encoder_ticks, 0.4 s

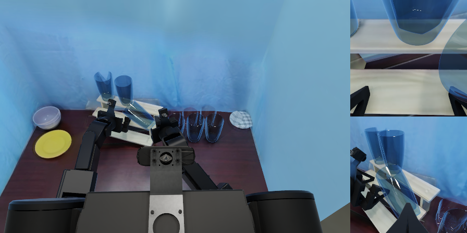R joints -16 3 39 -102 -7 -16 35, 478 37 215, 89 42 -20, 42 -91 0, 0. L joints 24 -13 -5 71 15 -17 -36, 597 210 88, 81 -27 -52, -32 -95 0, 94. Camera -114 -1 908, 66 -4 -75, -3 -100 2
1863,2077,2489,891,1974,1870,2441,0,2324,1901,1986,2854,2223,1849,1635,94

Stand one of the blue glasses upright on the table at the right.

1811,2066,2520,912,2030,1881,2607,71,2324,1901,1986,2854,2223,1849,1635,95
